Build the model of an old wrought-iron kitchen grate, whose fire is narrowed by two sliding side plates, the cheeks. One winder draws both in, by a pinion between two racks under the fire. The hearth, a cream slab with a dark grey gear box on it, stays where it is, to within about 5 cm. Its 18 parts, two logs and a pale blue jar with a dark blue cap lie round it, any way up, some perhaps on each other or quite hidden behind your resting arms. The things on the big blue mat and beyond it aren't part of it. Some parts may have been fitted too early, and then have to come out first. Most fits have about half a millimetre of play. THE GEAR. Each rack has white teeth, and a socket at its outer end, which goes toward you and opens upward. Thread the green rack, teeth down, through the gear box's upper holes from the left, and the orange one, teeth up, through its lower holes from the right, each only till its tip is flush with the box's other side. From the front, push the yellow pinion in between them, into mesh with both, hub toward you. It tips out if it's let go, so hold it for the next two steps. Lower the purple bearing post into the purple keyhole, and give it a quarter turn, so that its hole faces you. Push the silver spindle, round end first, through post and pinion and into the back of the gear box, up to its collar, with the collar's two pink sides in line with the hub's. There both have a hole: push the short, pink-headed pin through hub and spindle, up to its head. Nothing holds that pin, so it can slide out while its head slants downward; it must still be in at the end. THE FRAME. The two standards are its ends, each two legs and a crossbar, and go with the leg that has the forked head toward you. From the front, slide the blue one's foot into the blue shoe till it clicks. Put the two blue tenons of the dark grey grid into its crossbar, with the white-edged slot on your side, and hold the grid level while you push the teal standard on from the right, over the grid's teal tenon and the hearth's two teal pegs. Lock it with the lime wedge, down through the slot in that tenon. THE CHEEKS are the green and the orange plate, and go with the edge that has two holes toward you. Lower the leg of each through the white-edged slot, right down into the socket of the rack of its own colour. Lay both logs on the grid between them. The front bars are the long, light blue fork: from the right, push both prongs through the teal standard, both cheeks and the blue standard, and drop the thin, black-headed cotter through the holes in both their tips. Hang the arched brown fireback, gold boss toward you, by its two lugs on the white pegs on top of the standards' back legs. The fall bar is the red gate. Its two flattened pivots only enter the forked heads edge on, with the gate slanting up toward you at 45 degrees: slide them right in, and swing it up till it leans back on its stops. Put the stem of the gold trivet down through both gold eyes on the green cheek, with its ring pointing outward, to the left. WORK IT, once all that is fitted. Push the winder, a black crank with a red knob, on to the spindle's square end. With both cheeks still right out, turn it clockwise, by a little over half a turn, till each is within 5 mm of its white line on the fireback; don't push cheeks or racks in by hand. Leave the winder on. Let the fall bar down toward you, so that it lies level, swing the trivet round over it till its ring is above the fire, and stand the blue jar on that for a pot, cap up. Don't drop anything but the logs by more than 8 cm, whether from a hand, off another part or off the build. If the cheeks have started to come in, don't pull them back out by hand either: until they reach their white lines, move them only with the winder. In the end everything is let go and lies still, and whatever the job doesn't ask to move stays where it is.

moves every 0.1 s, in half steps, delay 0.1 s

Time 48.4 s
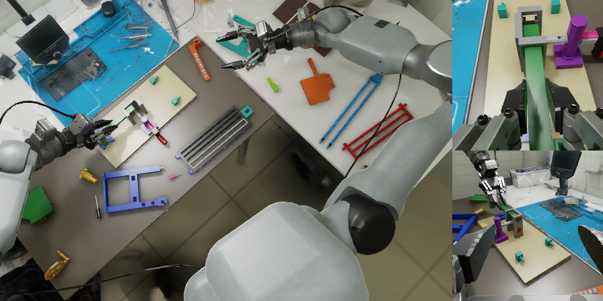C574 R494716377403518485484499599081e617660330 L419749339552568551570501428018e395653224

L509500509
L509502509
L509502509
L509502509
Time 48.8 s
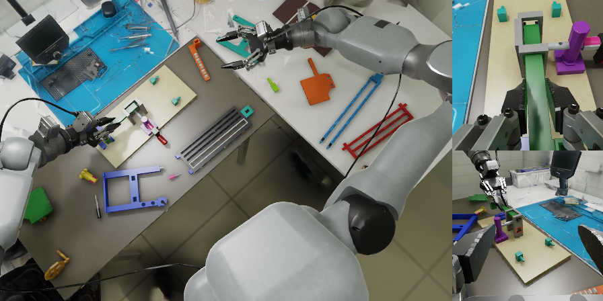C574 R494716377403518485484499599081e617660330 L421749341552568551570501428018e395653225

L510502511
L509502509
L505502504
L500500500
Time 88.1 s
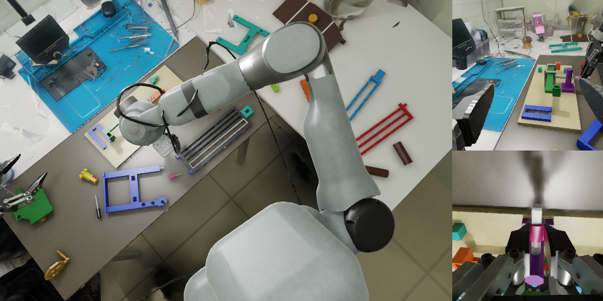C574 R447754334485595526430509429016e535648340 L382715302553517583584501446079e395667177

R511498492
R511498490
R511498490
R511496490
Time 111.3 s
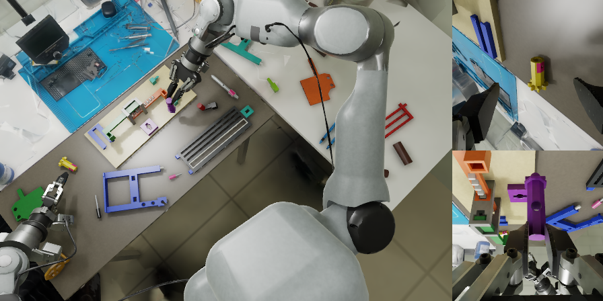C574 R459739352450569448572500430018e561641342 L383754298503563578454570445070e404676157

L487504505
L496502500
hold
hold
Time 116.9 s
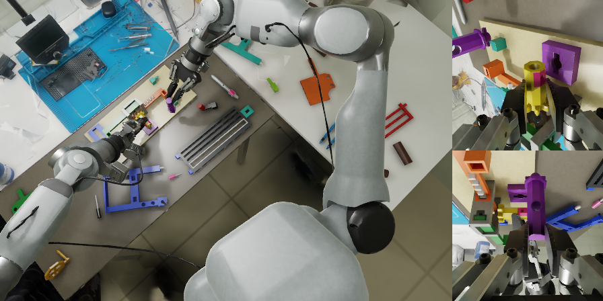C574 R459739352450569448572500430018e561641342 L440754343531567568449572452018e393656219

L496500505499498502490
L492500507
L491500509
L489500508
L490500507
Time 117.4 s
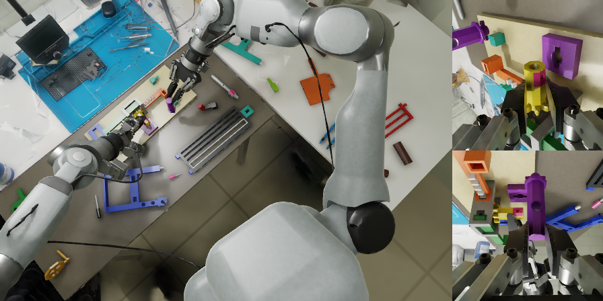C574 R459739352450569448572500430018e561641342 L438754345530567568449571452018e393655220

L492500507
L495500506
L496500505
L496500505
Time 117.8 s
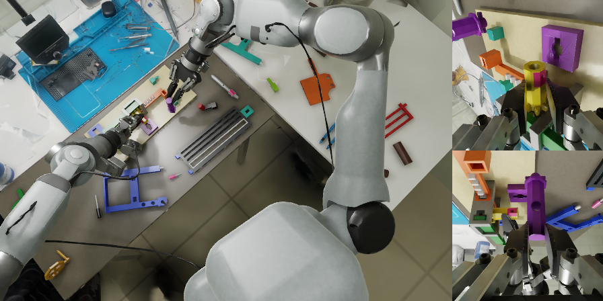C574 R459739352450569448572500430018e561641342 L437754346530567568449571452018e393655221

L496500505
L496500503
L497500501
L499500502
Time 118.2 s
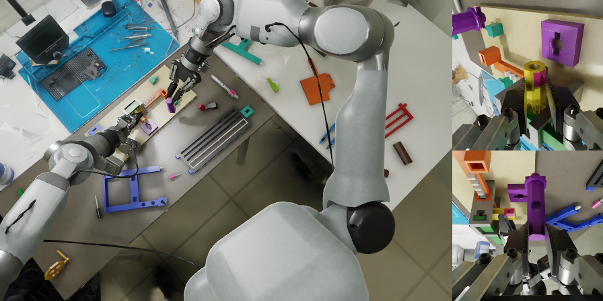C574 R459739352450569448572500430018e561641342 L436754347530567568449571452018e393656222

L499502502
L499502502
L499500502
hold
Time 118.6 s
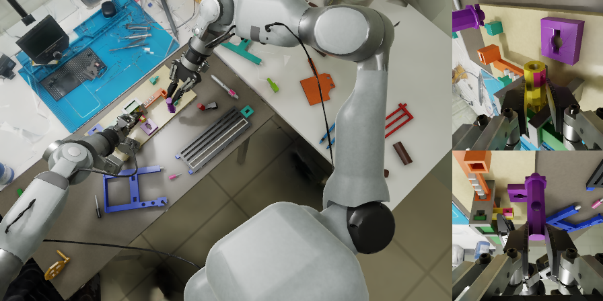C574 R459739352450569448572500430018e561641342 L435754348530567568449571452018e394656222

hold
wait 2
R482504492
R466510484501500498490
R448514469
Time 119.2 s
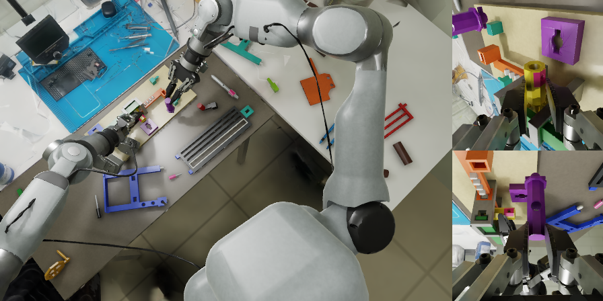C574 R457739351450570449571500430018e559641342 L435754348530567568449571452018e394656222

R440514463502500496490
R444512465
R448508469
R463508480
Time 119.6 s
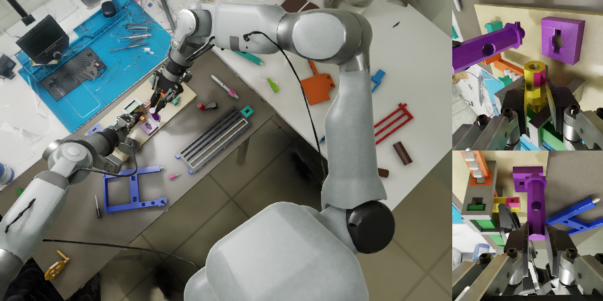C574 R446742345451571450572500430018e551641341 L435754348530567568449571452018e394656222

R474504484
R479504488
R479504488
R486502491
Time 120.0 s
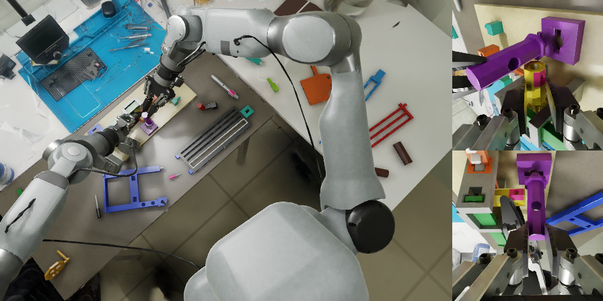C574 R441743342451571450572499430018e547642341 L435754348530567568449571452018e394656222

R495500496
hold
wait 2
R499506497
R500512496
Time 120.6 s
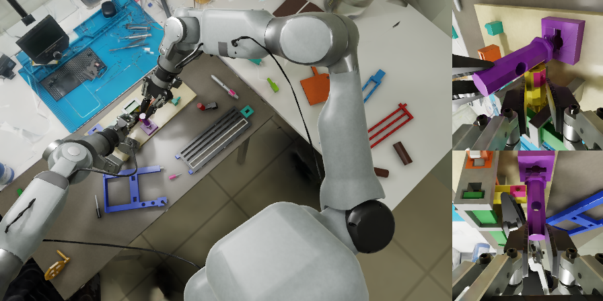C574 R440743341451571450571500430018e546642341 L435754348530567568449571452018e394656222

R500514496
R502512496
R501512498
R501510498
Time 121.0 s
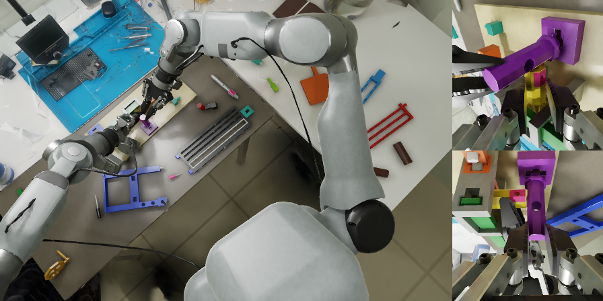C574 R439745341451571449571500430018e545643341 L435754348530567568449571452018e394656222

R501510498
R502510501
R502512501
R502516501
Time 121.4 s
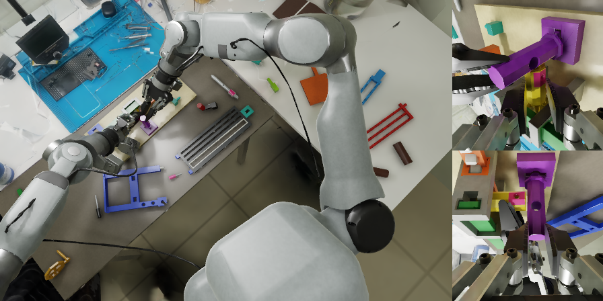C574 R439746341451571449572500430018e545644341 L435754348530567568449571452018e394656222

R500500500
R500500500
hold
hold
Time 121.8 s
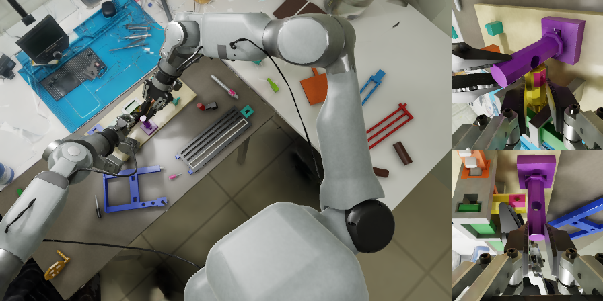C574 R439746341451571449571499430018e545644341 L435754348530567568449571452018e394656222

hold
R500498500
hold
R502496501499500502490
R502498501498500504490
hold
R502500501498500504490
R501502498
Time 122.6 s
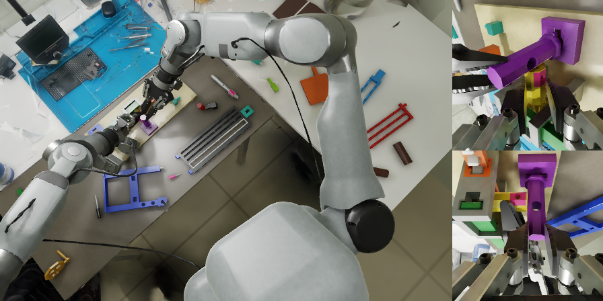C574 R440746341450570449572500430018e546644342 L435754348530567568449571452018e394656222

hold
hold
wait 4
R503500499
R503502499
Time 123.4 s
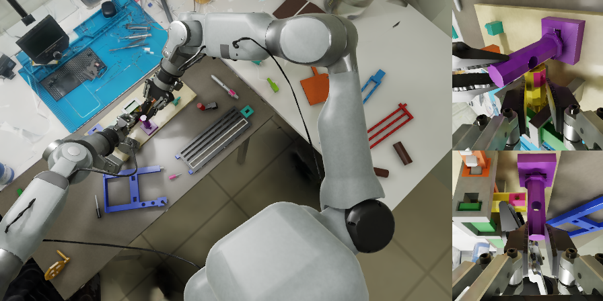C574 R440746341449569449572501430018e546644342 L435754348530567568449571452019e394656222

R500506500
R500508500
R500512500
R500508500
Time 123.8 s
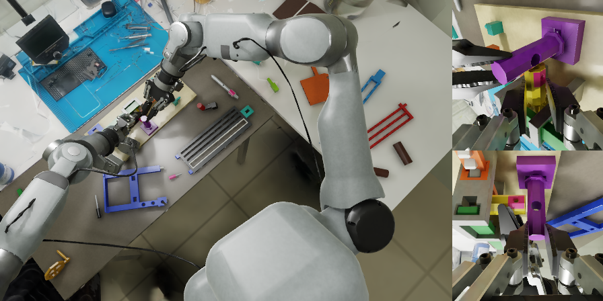C574 R440747341449569449571501430018e546645342 L435754348530567568449571452019e394656222

R500506500
R500506500
R500506500
R500504500
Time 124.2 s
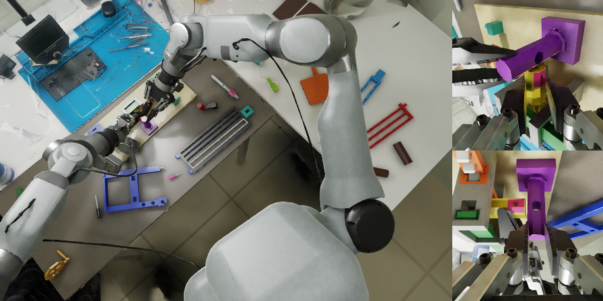C574 R440748341449569449571501430018e546646342 L435754348530567568449571452019e394656222

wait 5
R500500500498502499490
R500498500498506499490
R500498500498512499490
R500498500500516500490
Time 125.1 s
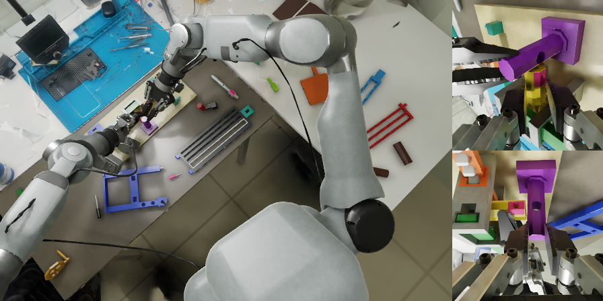C574 R440748341448569450569500428018e547645342 L435754348530567568449571452019e394656222

R500500500502520501490
R500500500502524501490
R500498500500528500490
R503498499500530500490
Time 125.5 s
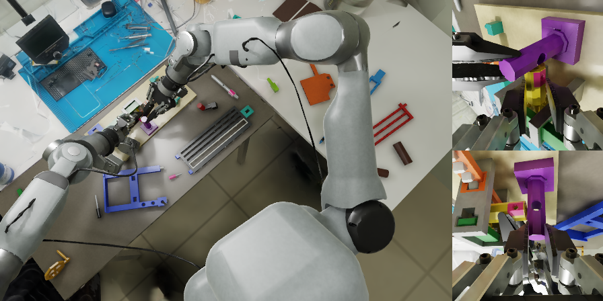C574 R439748341441569459558500418018e552642342 L435754348530567568449571452019e394656222

R503500499500530500490
R502500501500532500490
R501498498501532498490
R501498498503530499490
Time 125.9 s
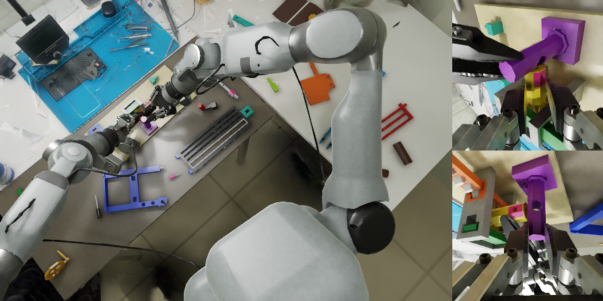C574 R439748341433569473537500407018e557638341 L435754348530567568449571452019e394656222

R501500498502530501490
R501500498500532500490
R503500499500530500490e503484493
R503500499500530500490e499486493
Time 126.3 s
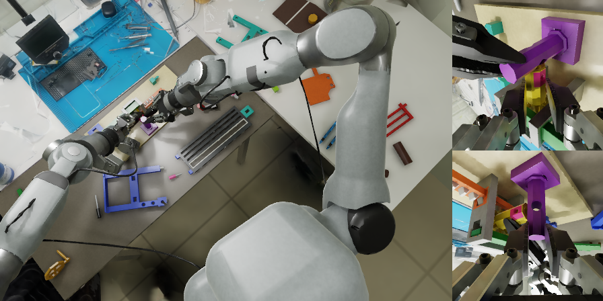C574 R439748341429569490515500401018e560636340 L435754348530567568449571452019e394656222

R503500499501530498490
R501500498501530498490
R501500498501530498490
R504500497502530501490
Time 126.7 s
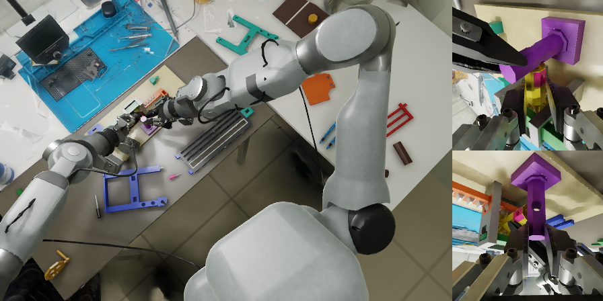C574 R439748341428570506491500400018e559634339 L435754348530567568449571452019e394656222

R503500499502530501490
R501500498500530500490
R501500498501530498490
R501498498501530498490
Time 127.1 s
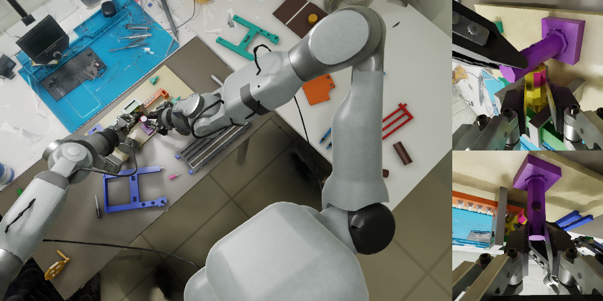C574 R439748342431569523469500405018e555634339 L435754348530567568449571452019e394656222

R501498498500530500490
R501500498500530500490
R501500498500530500490
R499498497500530500490
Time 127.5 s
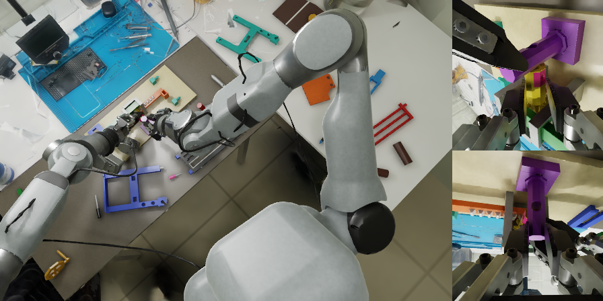C574 R439748342439569538448500415018e547636338 L435754348530567568449571452019e394656222

R499500497500526500490
R501500498500522500490
R501500498500516500490
R500500500501512498490e493526510
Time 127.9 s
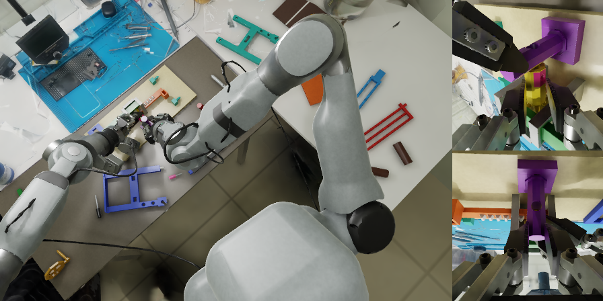C574 R439748342446569549433500426018e540637337 L435754348530567568449571452019e394656222

R500500500e503524512
hold
hold
hold
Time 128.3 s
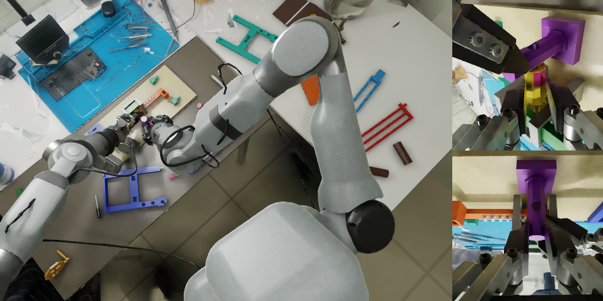C574 R439748342449569551430501429018e539640338 L435754348530567568449571452019e394656222

R500498500500500500514
R500498500500500500508
R500500500500500500506
hold
hold
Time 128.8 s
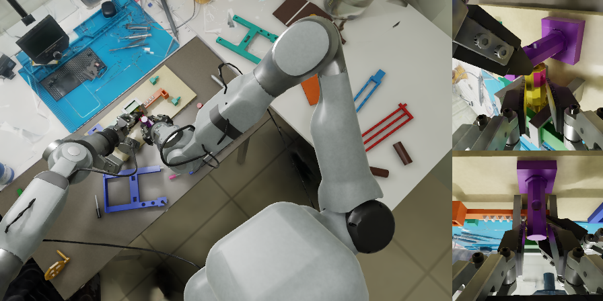C574 R439748342449569551430501429025e539640338 L435754348530567568449571452019e394656222

hold
R504492495
R509486491499500502500
R514478484
R519474482e526496506
R519472478e526496506
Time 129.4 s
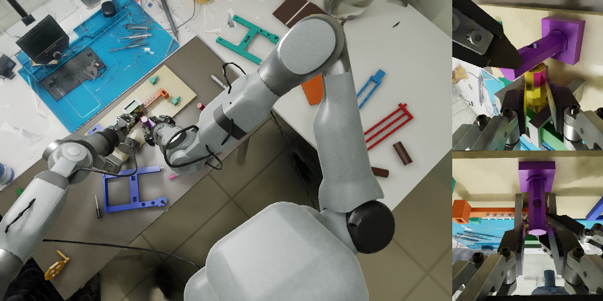C574 R442745340449569551430500429025e541639338 L435754348530567568449571452019e394656222

R518474475
R510482483
R503492495
hold
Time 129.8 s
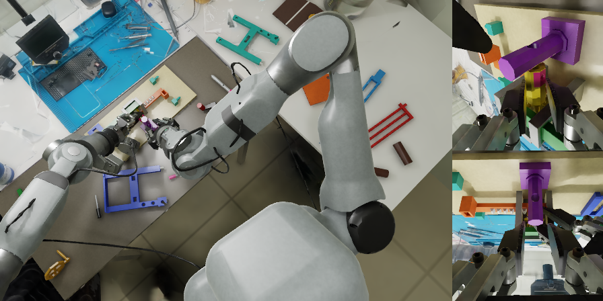C574 R444741337448569551430500429025e545638339 L435754348530567568449571452019e394656222

hold
R517504506502500501540
R534508512504500502540
R558516518503498504534
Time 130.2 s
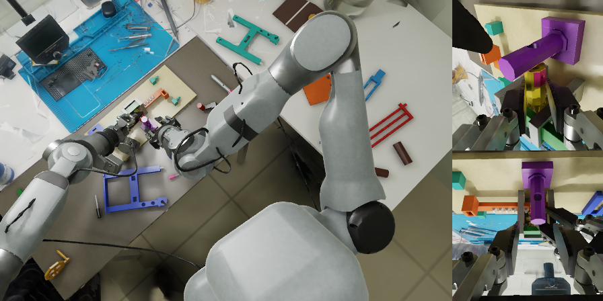C574 R446741337448568551430500429045e547638339 L435754348530567568449571452019e394656222

R571518522502498505516
R601526529505500504506
R615528532506498505500
R629534531505498504500
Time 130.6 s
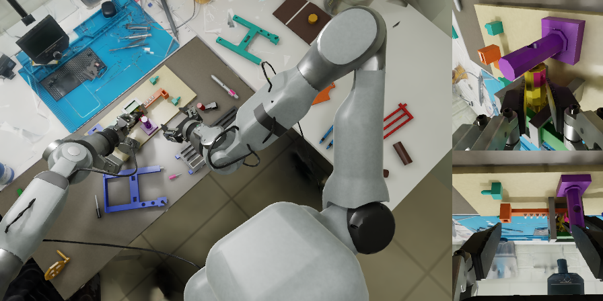C574 R462744344443563553431499428070e562639341 L435754348530567568449571452019e394656222

R631534532506500505500
R630536534506500505500
R630536534505500504500
R621532534503502504500
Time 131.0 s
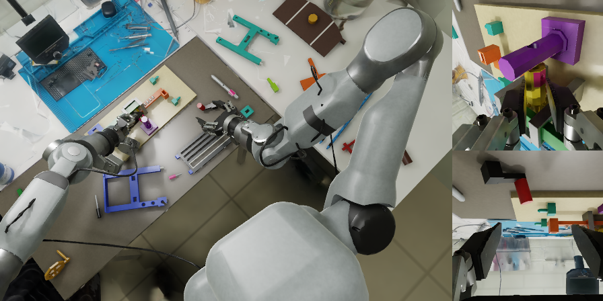C574 R486749351439556556433499426070e586642339 L435754348530567568449571452019e394656222

R609530531503502504500e640538451
R590522529505502504500e629542445
R580520526
R562514522501502503500
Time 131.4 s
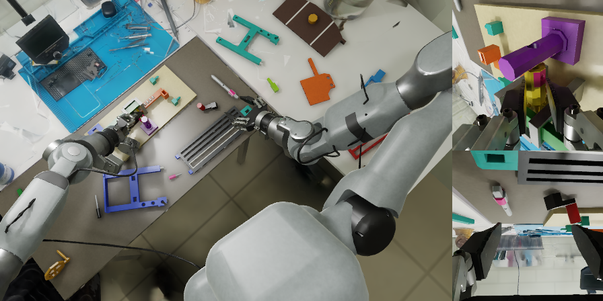C574 R506754357436552557433499426070e611648330 L435754348530567568449571452019e394656222

R550512521504502502500e549512466
R538510518e542516471
R529508514502502501500
R515502509
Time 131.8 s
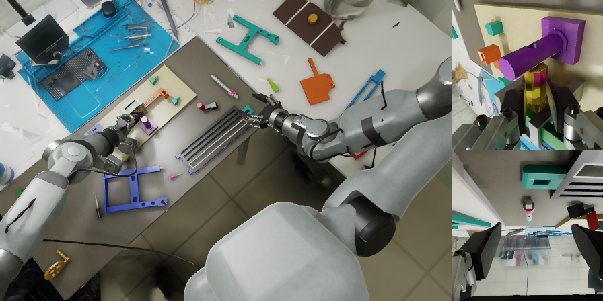C574 R514756360436550558432499427070e620649324 L435754348530567568449571452019e394656222

R509504504
hold
hold
hold
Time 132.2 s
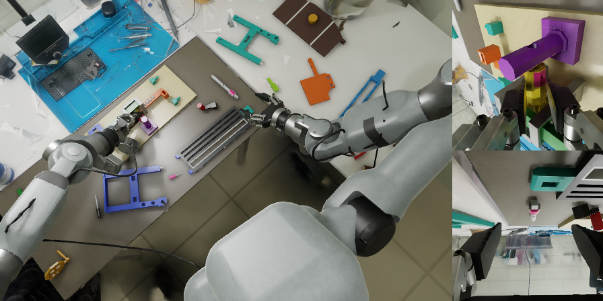C574 R516756360436550559432499427070e621648323 L435754348530567568449571452019e394656222

R493508510492500489460
R483514517482500481460
R469504523482498481468
R469510523483496479487
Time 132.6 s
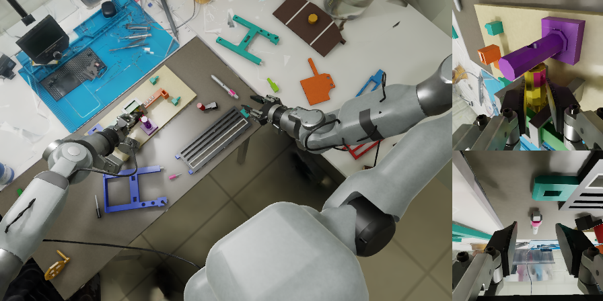C574 R515759362442561554431499427036e618646324 L435754348530567568449571452019e394656222

R469514523489498486500
R470518526494500493500
R481524518
R486522516
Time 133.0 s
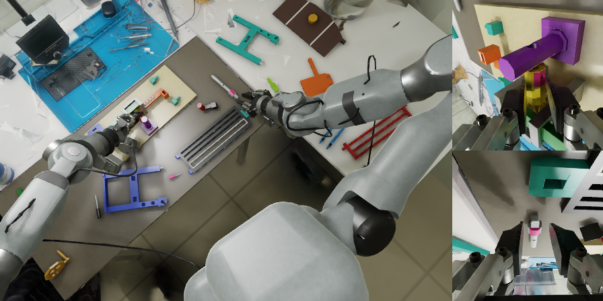C574 R509763366448570548432499427028e611645329 L435754348530567568449571452019e394656222

R490518511
R492512507
R494506504
R497502501
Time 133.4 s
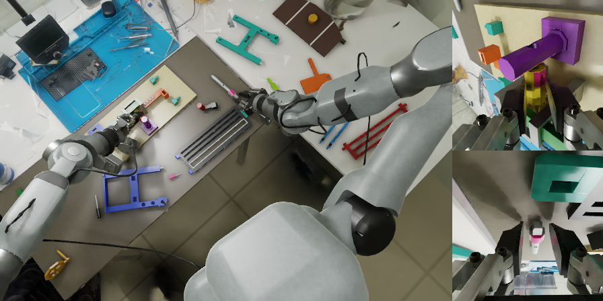C574 R508766369448571548432499427028e607646332 L435754348530567568449571452019e394656222

hold
hold
R498500499500500500473
R498500499500500500473
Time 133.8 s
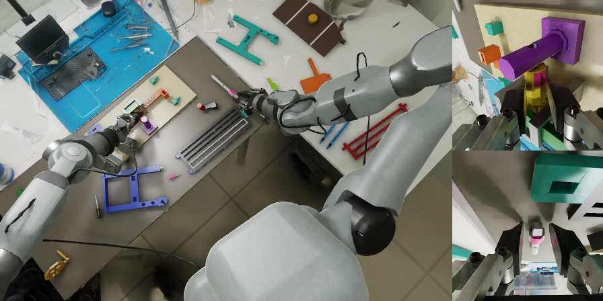C574 R507766369448571548432499427023e607646332 L435754348530567568449571452019e394656222

R500500500500500500484
R500500500500500500493
R500500500500500500493
R500500500500500500493
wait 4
R500476500
R501452498
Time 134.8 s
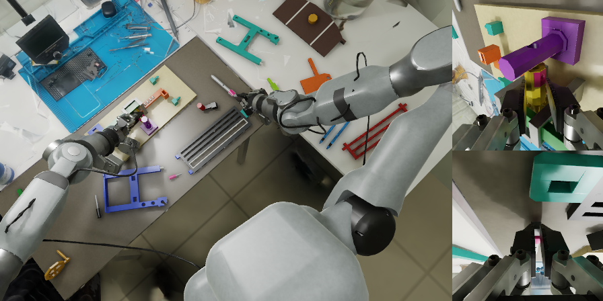C574 R507765369448571548432500427009e608646331 L435754348530567568449571452019e394656222

R476440476486498520493
R458440454470498537493
R447450444460500548493
R434458438456500552493
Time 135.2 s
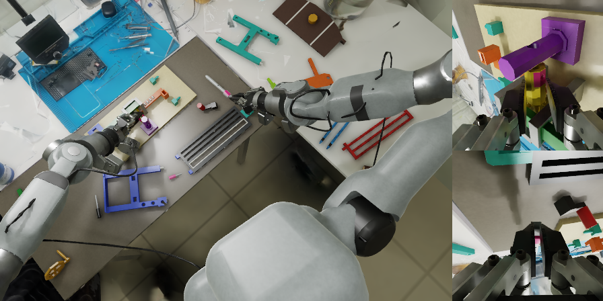C574 R501754362435567536435476428009e619648324 L435754348530567568449571452019e394656222

R435476430452502551492e533562491
R432484424450500550492
R430496414447500548492
R430504414446502545492
